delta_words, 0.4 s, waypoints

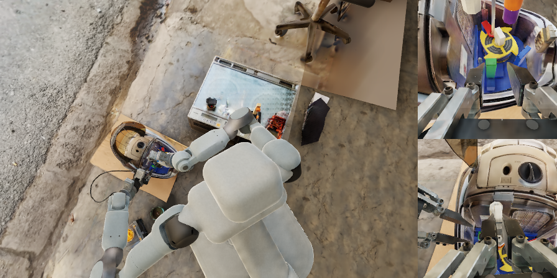R -332 1266 235, -69 70 18, 25 0 97, 8. L -349 1339 185, 30 70 65, 92 -3 -39, 26. Camera 1531, 0 96 27, 100 0 0

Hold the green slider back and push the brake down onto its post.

R right 0 close 8 L left 6 down 8 near 2 tipnear 3 ccw 1 tipleft 1 open 1
